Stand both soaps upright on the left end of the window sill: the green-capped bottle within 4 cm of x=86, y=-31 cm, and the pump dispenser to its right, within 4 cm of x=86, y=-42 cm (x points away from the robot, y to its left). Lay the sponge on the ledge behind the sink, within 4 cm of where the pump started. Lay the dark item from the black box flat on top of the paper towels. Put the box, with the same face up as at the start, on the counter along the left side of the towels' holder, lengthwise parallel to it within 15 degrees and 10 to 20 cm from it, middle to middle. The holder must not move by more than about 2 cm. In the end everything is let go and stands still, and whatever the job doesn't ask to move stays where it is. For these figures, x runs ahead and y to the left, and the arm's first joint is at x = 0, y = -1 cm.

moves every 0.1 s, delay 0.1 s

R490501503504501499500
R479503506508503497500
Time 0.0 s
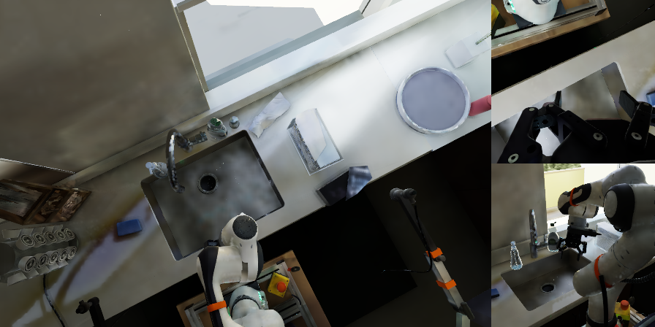C581 R483779213474592471404473498088e520678121

R456506511517506494500
R436509514524509492500
R422510517530512491500
R417511519534513490500
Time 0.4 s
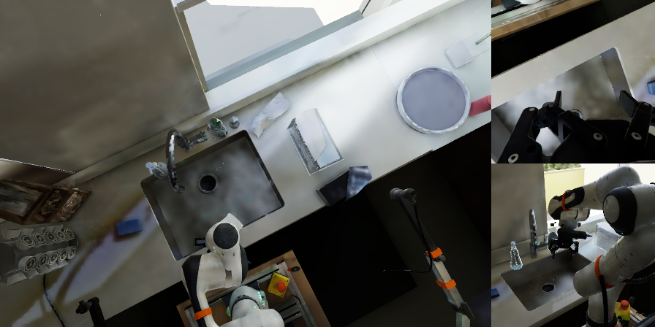C581 R468781219481598490402481499088e518678119

R421512523533513491500
R427513527532513492500
R438514532528511493500
R446516537524511493500
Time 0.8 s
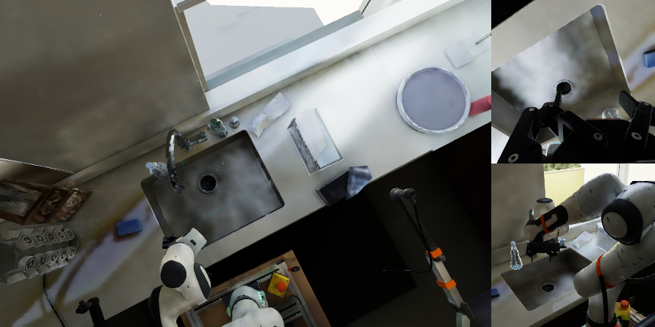C581 R444784226491596526401489505088e510678118

R454517539520509493500
R457515541517508494500
R459513539515507496500
R462511538513507497500
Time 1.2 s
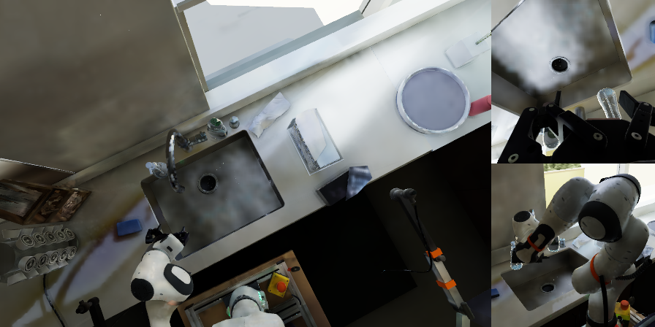C581 R431789235502589546401496511088e494677124

R465510536512506498500
R468509535511505498500
R470508535511505498500
R471507535511505498500
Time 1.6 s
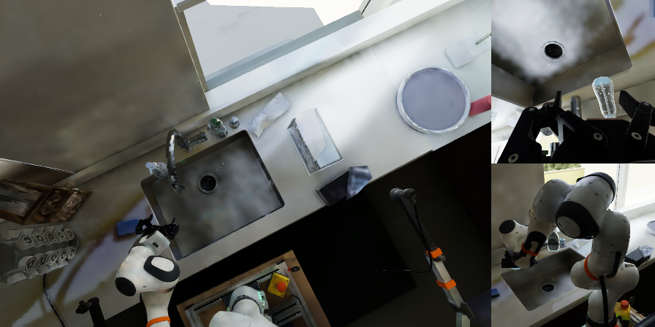C581 R422792245508583556401498516088e481679132

R471507538512505498500
R471508541513504498500
R470510551516505496500
R470513561519506494500
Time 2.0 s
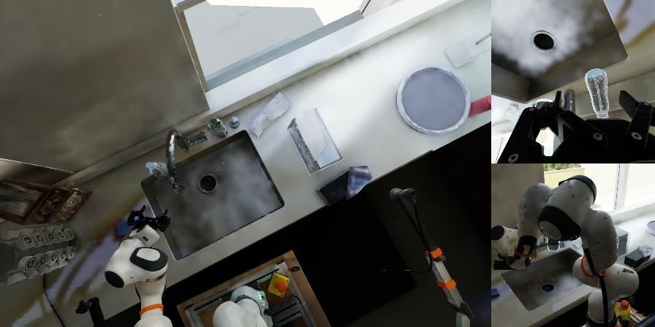C581 R413795254510578562402497520088e468684137

R472516564519506492500
R474518563519505492500
R479517552515504494500
R483514542513503495500
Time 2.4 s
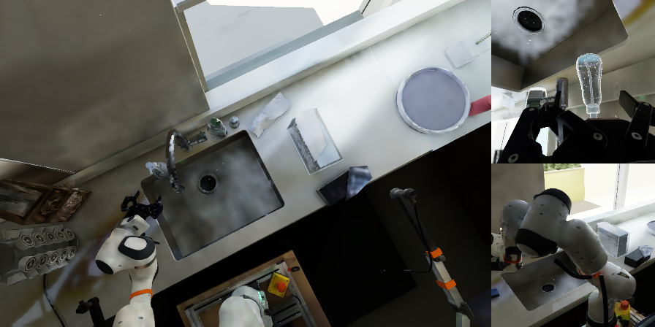C581 R407799269518568571403500525088e452695139

R487509528509502497500
R490504518506501499500
R492501511504501500500
R494500508
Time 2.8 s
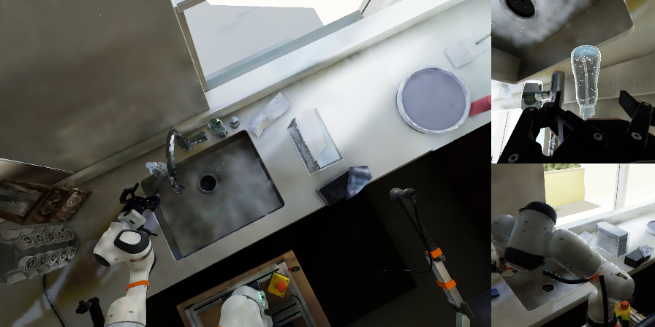C581 R405801275521562575403502526088e444703140

R496500506
R497501506
R498501505
R498502504
